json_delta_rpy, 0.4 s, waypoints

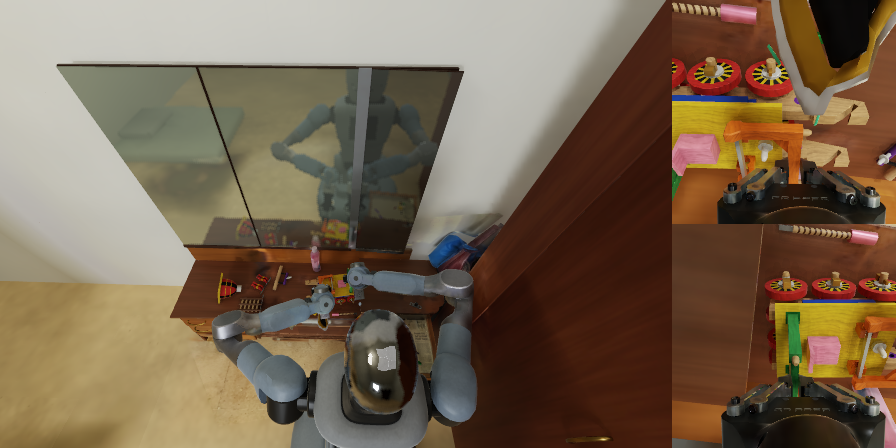R 560 30 147, 49 9 -87, -18 98 0, 8. L 531 179 110, 64 11 -76, -18 98 0, 13. Camera -124 76 1340, 66 2 -75, 3 -100 0

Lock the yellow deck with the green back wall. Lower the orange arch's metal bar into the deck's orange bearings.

{"right": {"position": {"x": -0.2, "y": -1.0, "z": -0.1}, "rotation": {"roll": -0.2, "pitch": -0.7, "yaw": -0.4}, "grip": 0.00}, "left": {"position": {"x": 3.1, "y": 0.7, "z": -3.3}, "rotation": {"roll": -0.7, "pitch": 3.0, "yaw": 0.0}, "grip": 0.00}}
